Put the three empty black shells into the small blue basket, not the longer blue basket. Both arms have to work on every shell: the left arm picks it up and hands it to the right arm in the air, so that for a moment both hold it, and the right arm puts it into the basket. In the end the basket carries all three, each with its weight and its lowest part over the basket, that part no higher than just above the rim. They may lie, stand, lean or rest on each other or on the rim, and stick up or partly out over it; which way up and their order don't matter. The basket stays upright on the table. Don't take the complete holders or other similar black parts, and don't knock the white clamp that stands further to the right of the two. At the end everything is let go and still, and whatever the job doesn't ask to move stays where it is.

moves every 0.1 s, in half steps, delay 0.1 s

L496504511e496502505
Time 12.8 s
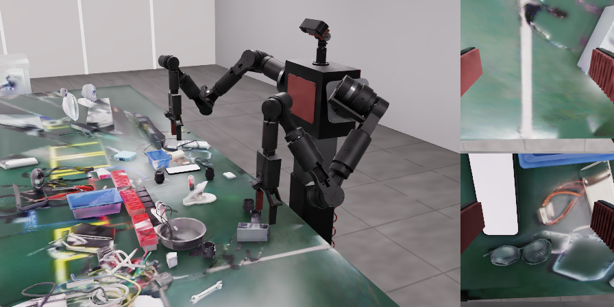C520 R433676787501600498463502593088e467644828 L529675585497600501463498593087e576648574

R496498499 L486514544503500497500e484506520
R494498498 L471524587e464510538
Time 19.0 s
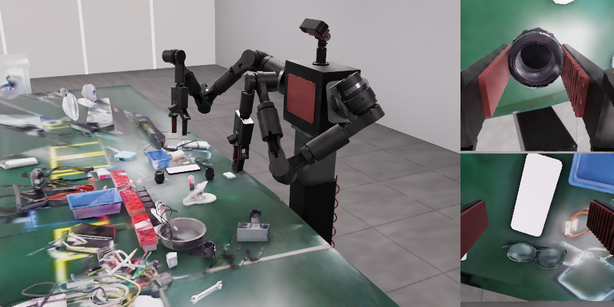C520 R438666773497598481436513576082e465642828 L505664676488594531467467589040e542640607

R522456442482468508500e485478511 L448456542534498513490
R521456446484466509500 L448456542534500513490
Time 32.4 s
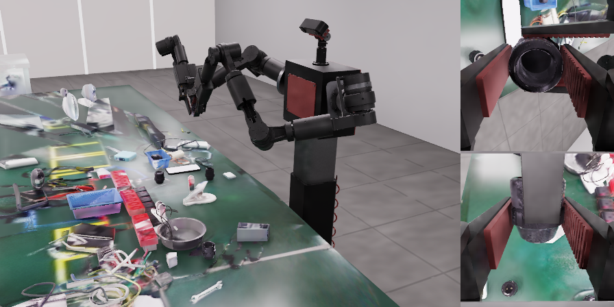C520 R463623718526570434407501464040e456629811 L463621720475571566475430567042e525614622

R500500500500500500485
R500500500500500500485
hold
L500498500500500500527
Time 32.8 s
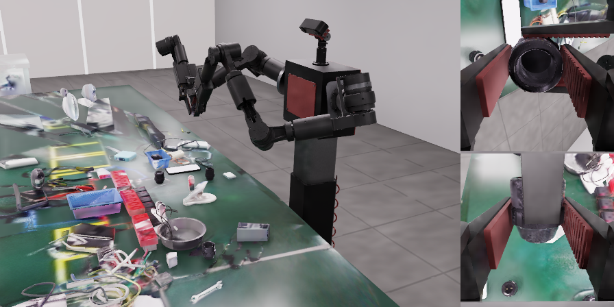C520 R463623718526570434407501464040e456629811 L463621720475571566476430567042e525614622

L499498497500500500527
L504488489500500500524
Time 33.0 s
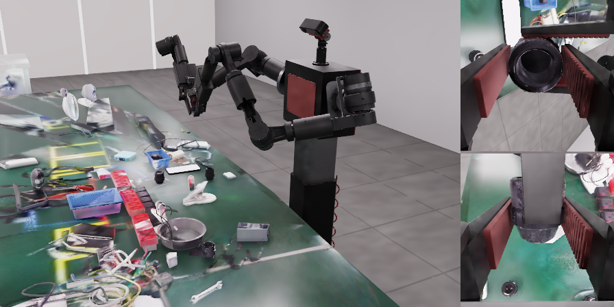C520 R463623718526570434407501464040e456629811 L463621720475571566475430566053e525614622

L507480481500500500507
L514462464
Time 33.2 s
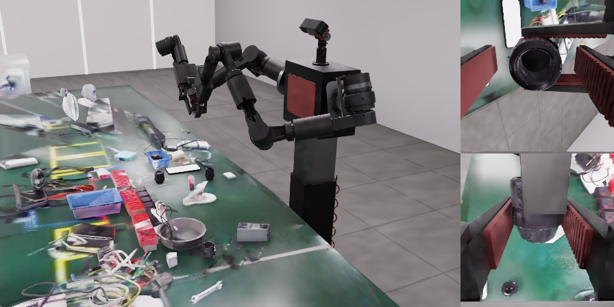C520 R463623718526570434407501464040e456629811 L463619719475571566475430566067e525613621

L518448451
L510464468
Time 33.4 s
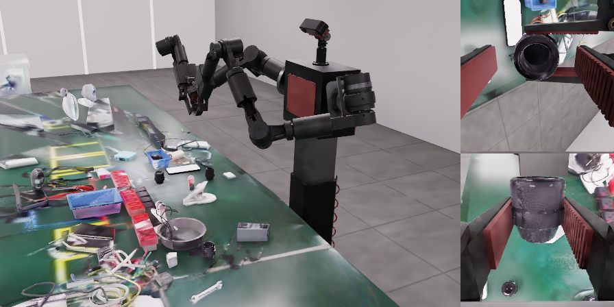C520 R463623718526570434407501464040e456629811 L465615715475571566475430566068e524612619

L502488490
hold
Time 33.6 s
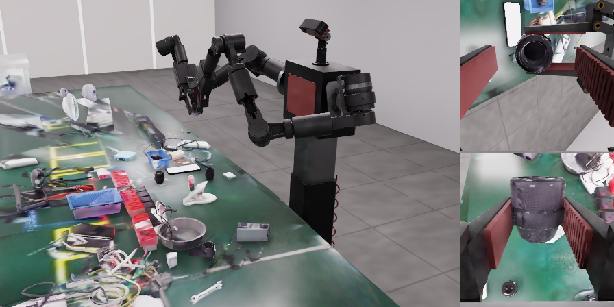C520 R463623718526570434407501464040e456629811 L465611712474571566475429566068e524610617

hold
R487510501505506498490e499498504
R455538511514522490490e499500513
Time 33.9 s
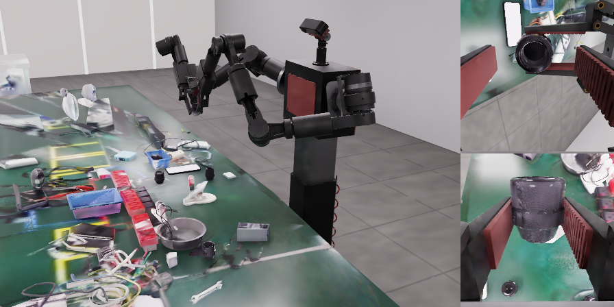C520 R463623718526571434406501465040e456629811 L465612712474571566475429566068e524610617

R415576526528542483490e501504526
R380614551540562474490e500504540
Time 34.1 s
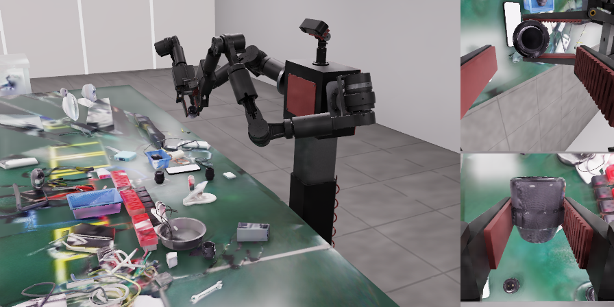C520 R457628719522574436403508475040e456629813 L465612712474571566475429566068e524610617

R358644581549576474490e500502549
R351662617555584474490e501502554
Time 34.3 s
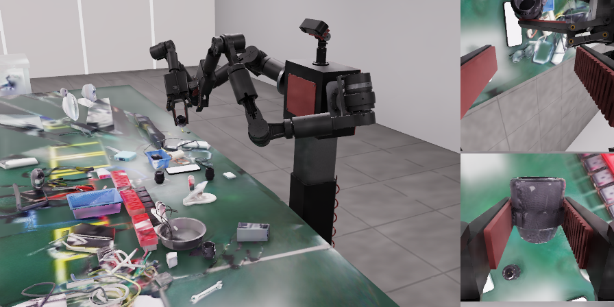C520 R444641725515581444402519502040e456630817 L465612712474571566475429566068e524610617

R356666653560588478490e500498556
R372656678560588482490e501496554
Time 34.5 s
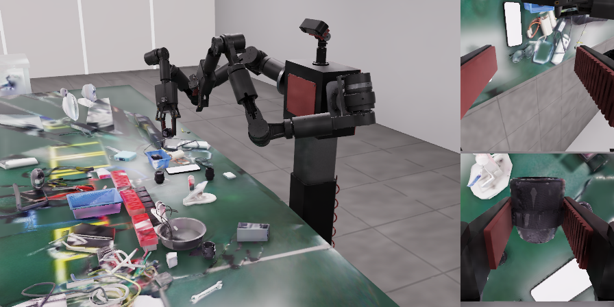C520 R429657738507590458410525537040e456630822 L465612712474571566475429566068e524610617

R396634689556582489490e502496550
R420606682550570493490e504496546
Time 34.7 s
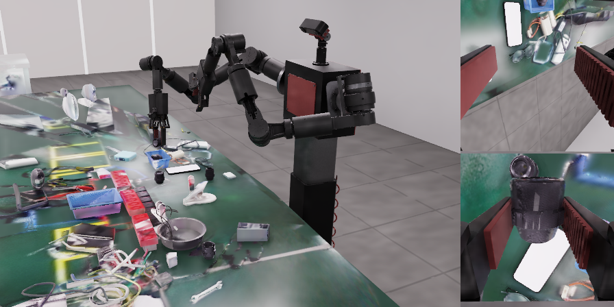C520 R416673756502597476429518568040e456629827 L465612712474571566475429566068e524610617

R448576649539552498490e502494535
R471542594524530498490e502498522
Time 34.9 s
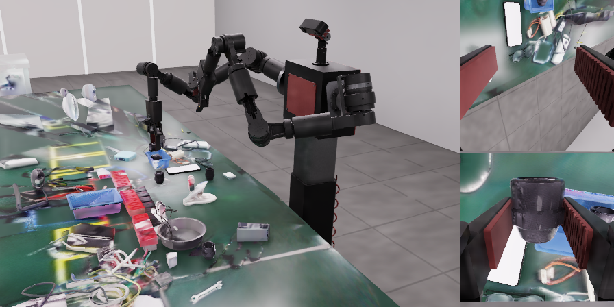C520 R409683774501600492447507585040e457629832 L465612712474571566475429566068e524610617

R490516539509510499490e501500509
R498504510
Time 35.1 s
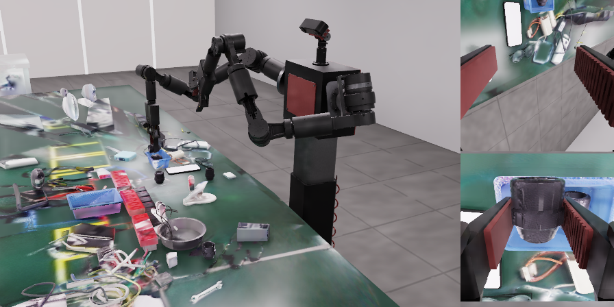C520 R407687781501600499455501589040e457629833 L465612712474571566475429566068e524610617

hold
hold
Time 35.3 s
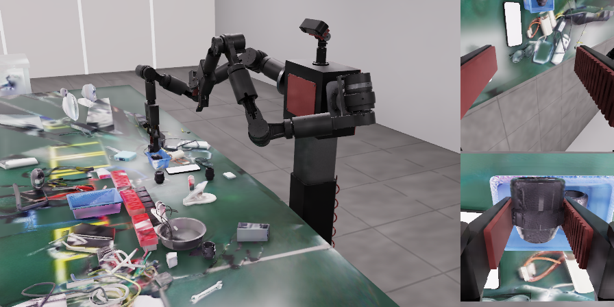C520 R407687782501600499455501589040e457629834 L465612712474571566475429566068e524610617

hold
L497506492e501502496
L487522472495500502500e504506484
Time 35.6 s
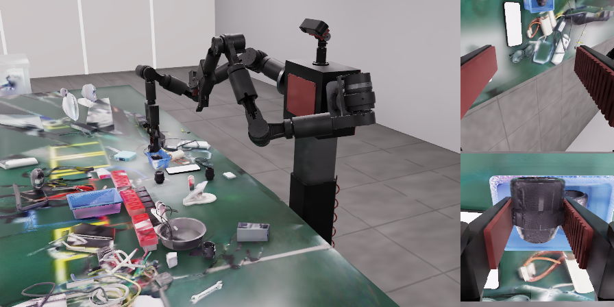C520 R407687782501600499455501589040e457629834 L465612712474571566475429566068e524610617

L476546444487502506500e507510471
L465568412483502506500e512516457
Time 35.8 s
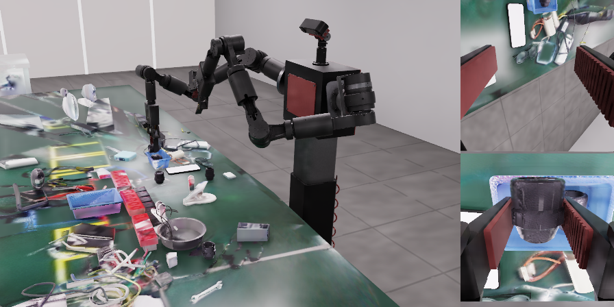C520 R407687782501600499455501589040e457629834 L464615709474572564477431568068e525611615

L461588383478504507500e519524445
L464606358473504505500e526526433
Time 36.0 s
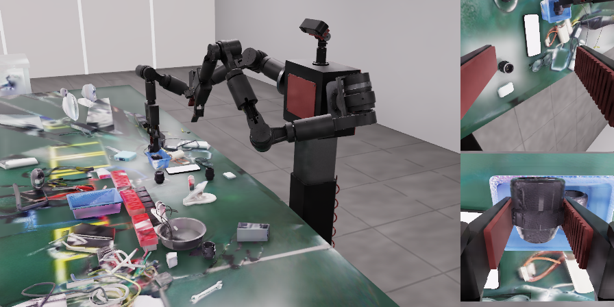C520 R407687782501600499455501589040e457629834 L461622699473576560481435574068e526613610

L472620337469506503500e531526424
L484628318465510502500e539528419
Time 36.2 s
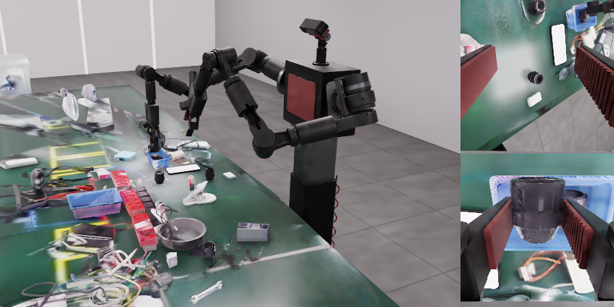C520 R407687782501600499455501589040e457629834 L457634684473581552485443581068e529615604

L498634302464510499500e547528417
L516634294463512497500e552524415
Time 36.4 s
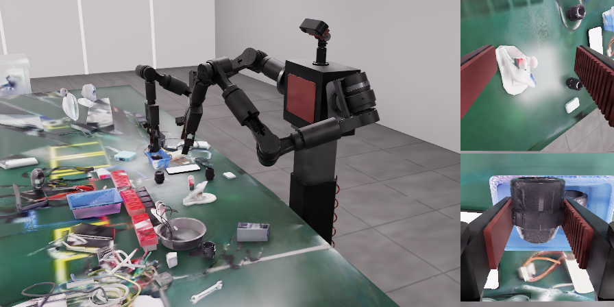C520 R407687782501600499455501589040e457629834 L456647665474587543490454588068e533618596

L533628290462514492500e555520416
L549618292464516488500e557512423
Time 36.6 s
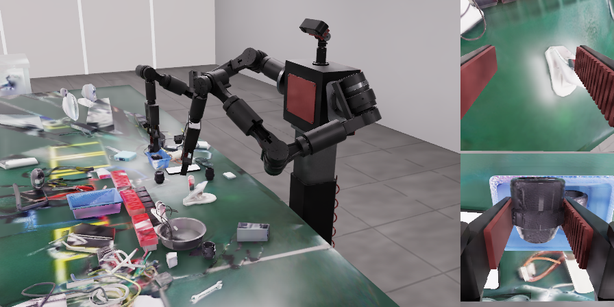C520 R407687782501600499455501589040e457629834 L458660645477592532495466594068e538621587

L563606299467518485500e557508428
L571592313470516484500e557504434
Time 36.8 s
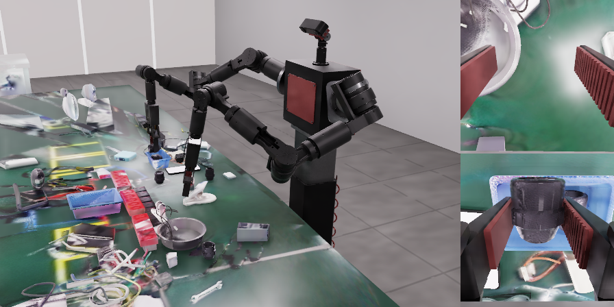C520 R407687782501600499455501589040e457629834 L463672624483596521502479598068e544622579

L575576332472514483500e554502442
L574560355476514484500e548498452
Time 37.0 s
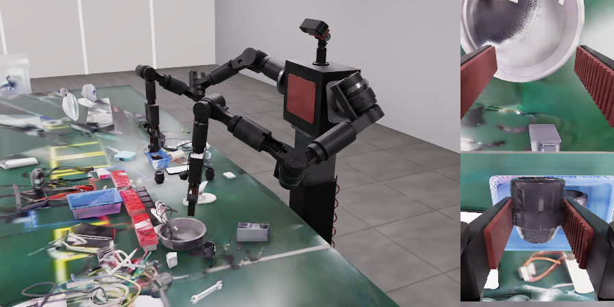C520 R407687782501600499455501589040e457629834 L470681606490599512508489599068e549622573

L564544381482512487500e543498461
L551530412487508489500e530498471
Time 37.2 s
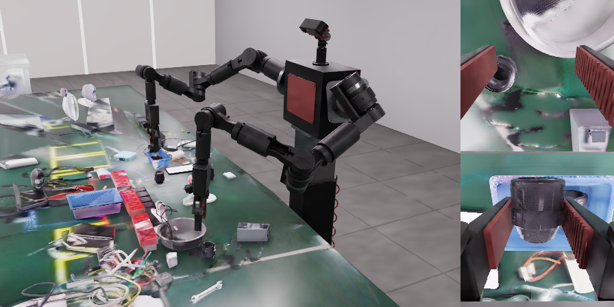C520 R407687782501600499455501589040e457629834 L477686592495600504513496599068e554622569

L531518447494504493500e519498484
L512508479e509500493
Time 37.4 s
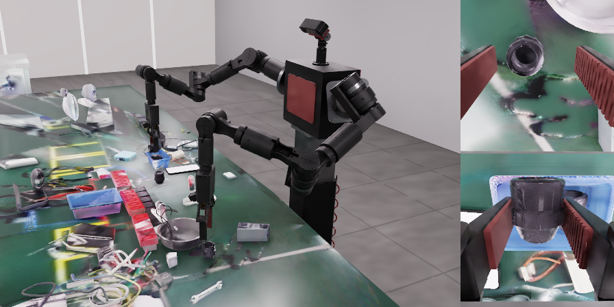C520 R407687782501600499455501589040e457629834 L482689584499600501516500599068e556622566

L502502494
hold
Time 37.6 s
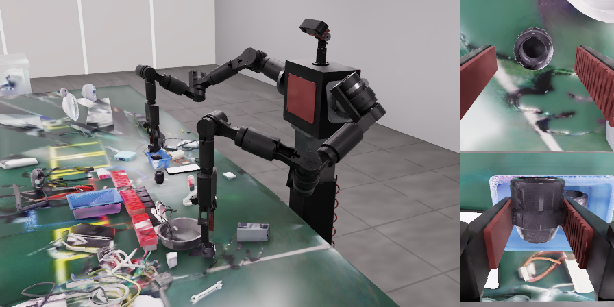C520 R407687782501600499455501589040e457629834 L483690583500600500516500599068e557622565

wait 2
R506504500 L501504498
R512506502 L501508498
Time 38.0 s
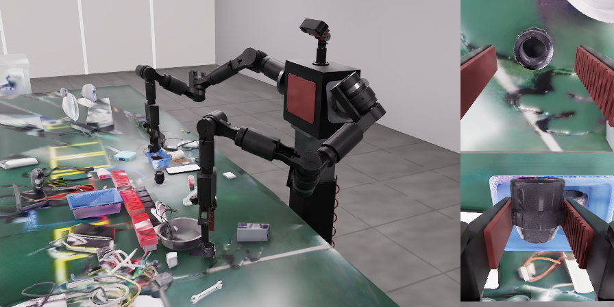C520 R407687782501600500455501589040e457629834 L483690583500600500516500599068e557622565

R515510506 L501514496
R519514507 L501518496
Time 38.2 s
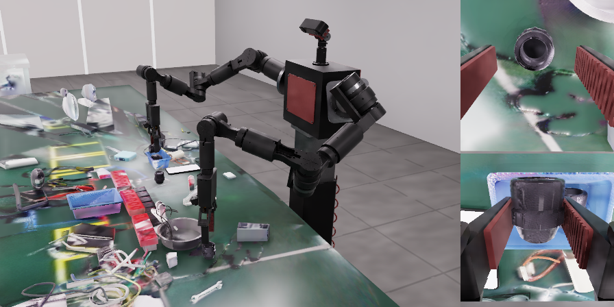C520 R407688783500600500455500589040e458630835 L483691582499600500516500599068e558622565

R519518507 L501520496
R517522506 L501520498
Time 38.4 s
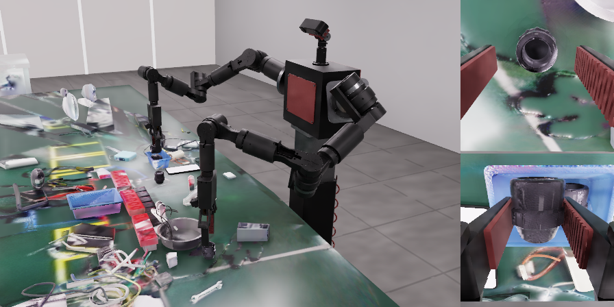C520 R409689784500600500455500589040e459631836 L483692581499600500516500599068e558623565

R509524504 L503522499
R504526500 L502522501
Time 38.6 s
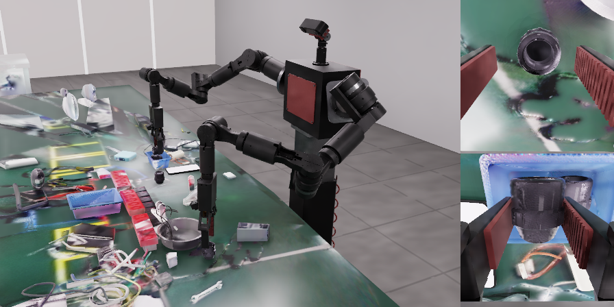C520 R411691785501600500455500589040e460632837 L483694581499600500515500599068e559623565

R503526497 L500522500
R503526497 L500520500
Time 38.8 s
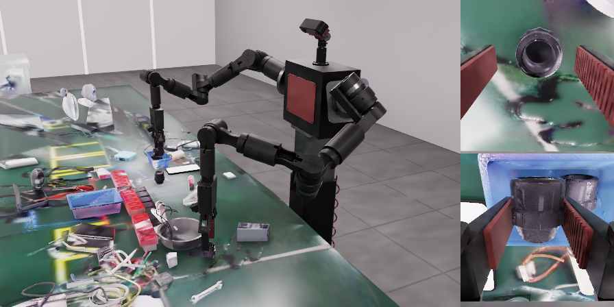C520 R412693784501600500455501589040e461634837 L483696581499600500515500599068e559624565

R503528497 L502520501
R501528496 L502520501
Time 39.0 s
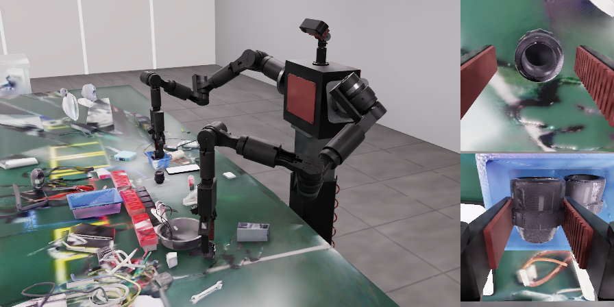C520 R412696784501600500455501589040e461635838 L483698581499600500515500599068e560625566

R501520498 L500516500498500499489
R501514498 L501510498498500499489
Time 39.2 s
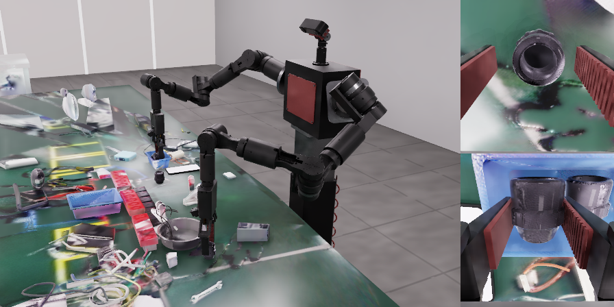C520 R412698783501600500455501589040e462636837 L483700581499600500515500599066e560626566

R500506500500502500514 L500506500500500500460
R500502500500502500508 L500502500500500500470
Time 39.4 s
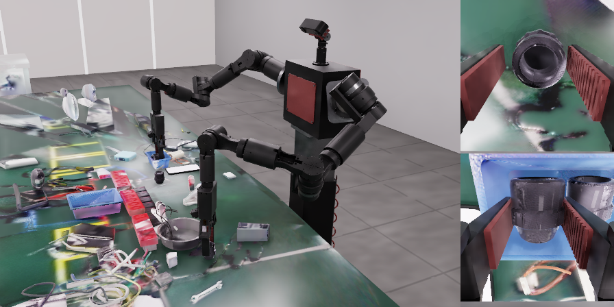C520 R412700783501600500455500589041e462636837 L483701581499600499516501599050e560626566

R500500500500500500506 L500500500500500500480
L500500500500500500485
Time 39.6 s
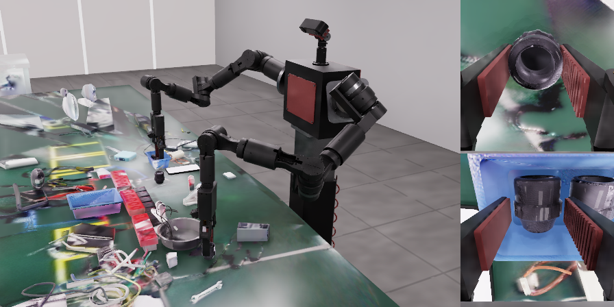C520 R412700783501600500456500590048e463636837 L483701581499600499515501599041e560626566

L500500500500500500485
L502500501500500500485
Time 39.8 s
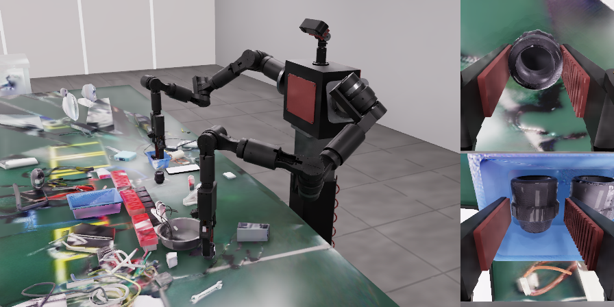C520 R412700783501600500456500590048e463636837 L483701581499600499515501599041e560626566

R500492500 L500488500
R500482500 L500476500
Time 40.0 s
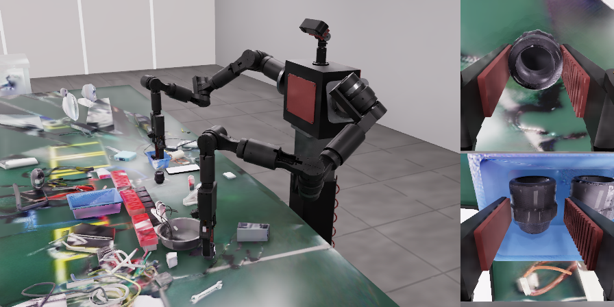C520 R412700783501600500456500590048e463636837 L483701581500600499516501599041e560626566

R500462500 L500450500
R500444500 L500426500
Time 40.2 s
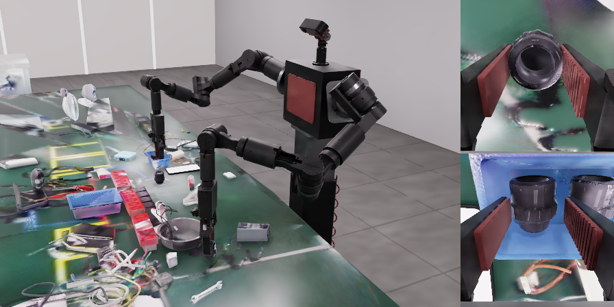C520 R412698783501600500456500590048e462636837 L484698581500600499516501599041e559625566

R498450499 L496434499
R498464499 L496452500
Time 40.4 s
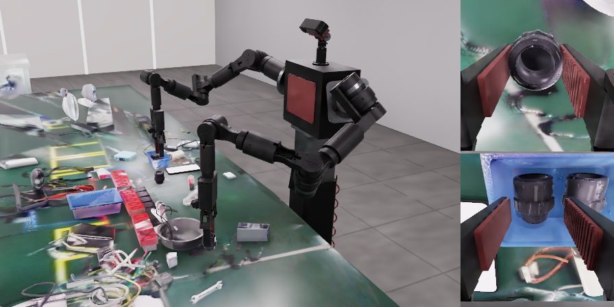C520 R412693783501600500456500590048e461634837 L484691581500600499516501599041e558623565

R498482499 L497476501
R498494499 L500492500
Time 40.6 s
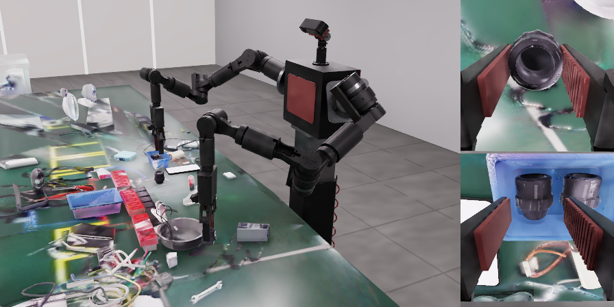C520 R412690783501600500456500590048e460632837 L483687581500600499516501599041e557621565

hold
hold
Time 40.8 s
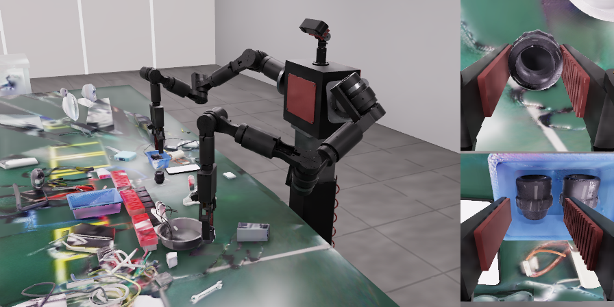C520 R412689783501600500456500590048e459632836 L483687581499600499516501599041e557621565

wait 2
R504492489497494503500 L496492511504498500490
R509484476492486503500 L491484524508496501490
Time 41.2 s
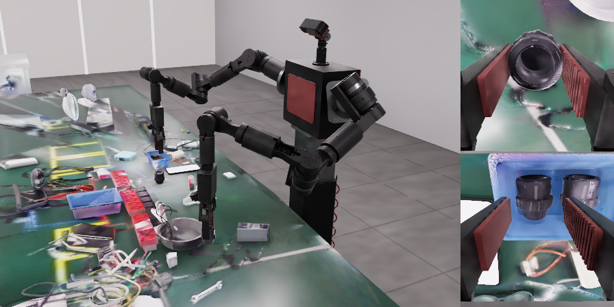C520 R412689783500600499455501589048e459632836 L483686582500600500516500599041e557621565

R520466448487476506500 L480464552513492501490
R528452425483472506500 L473450575516490502490
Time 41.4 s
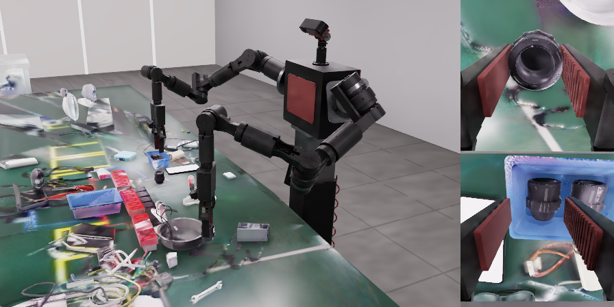C520 R413686779499600496449503586048e460632836 L482684584500600503513497599041e556620566

R530444415480470507504 L469442587518490503490
R530444415482468508500 L469442587518490503490
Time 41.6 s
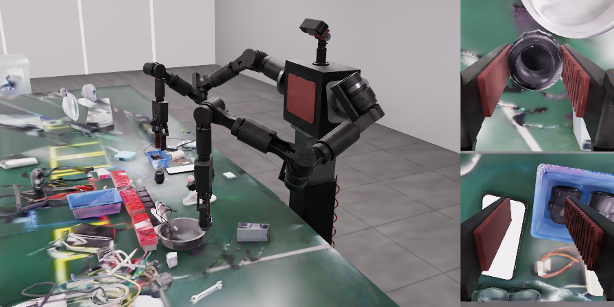C520 R416681772497599490440507580048e459632835 L479679593499600509509491599041e552619568

R531444413482468508506 L469442587518492503490
R531442413480468507500 L471442587518492503490
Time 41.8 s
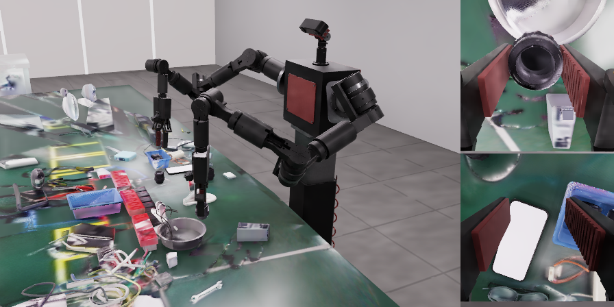C520 R419675763496598483431510572050e459632833 L476673601497599515505485599041e548618571

R531442413481468506505 L471442587518490503490
R531442413483470506500 L469442587518490503490
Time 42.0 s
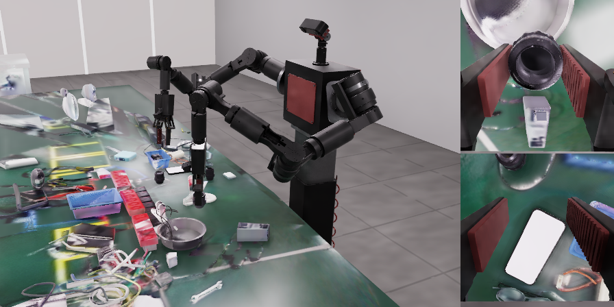C520 R422670755496597476423513563053e458631829 L474667610496598522501478598041e545616574

R531442413482470508500 L469440587518490503490
R531442413480468507500 L471440587518490503490
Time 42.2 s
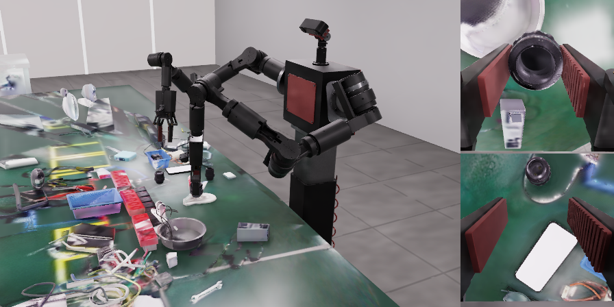C520 R426664746497595470416514553054e457630826 L471661619494596528497472596041e542615577

R533444414480468507505 L471442587520490503490
R533442414480468507505 L470442585520492503490
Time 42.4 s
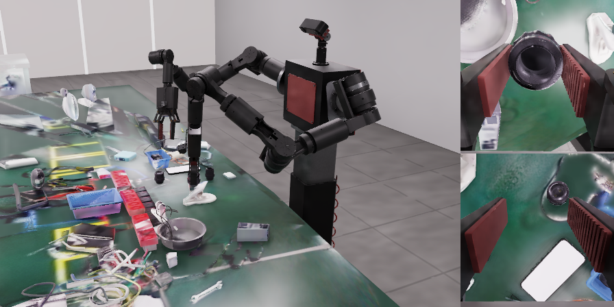C520 R429658737498593463410515541055e456629822 L468656627492594534493465594041e539614580

R532442416483468506506 L470442585518492503490
R530442415483470506500 L471442587518490503490
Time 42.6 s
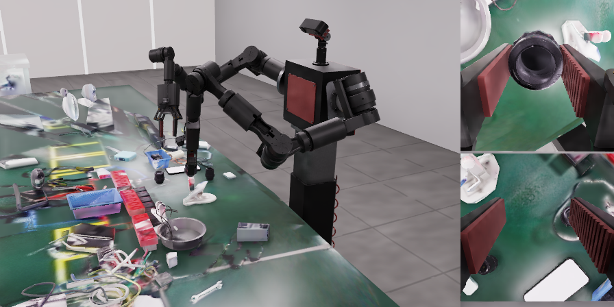C520 R432653729501590456406515529058e456628818 L465650636490591540490459591041e537612583

R531442413481470506500 L471442587518490503490
R533442414481470506500 L472442586518490503490
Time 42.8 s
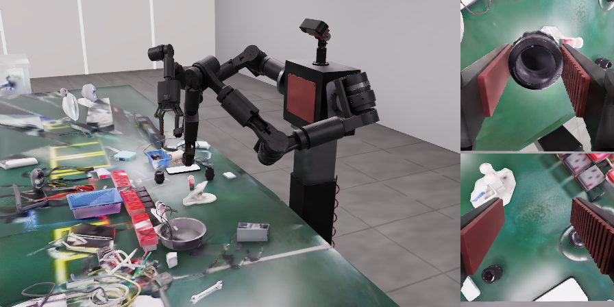C520 R435647720504587451403514517059e455626813 L462644645488588546486453587041e534611586

R534442417482470508505 L472440586518490503490
R534442417482468508505 L472440586518490503490
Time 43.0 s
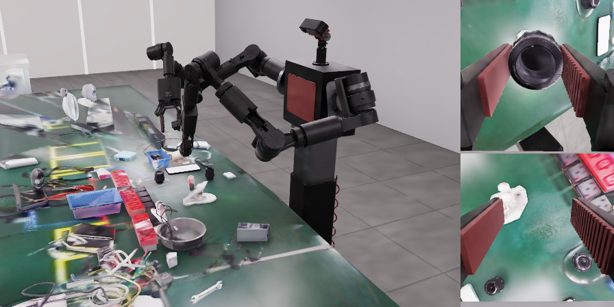C520 R438641712507584446401512505060e455624808 L459638653485585551483447583041e532610589

R531442418481468506505 L472442584518490503490
R531442420481470506500 L472442584518490503490
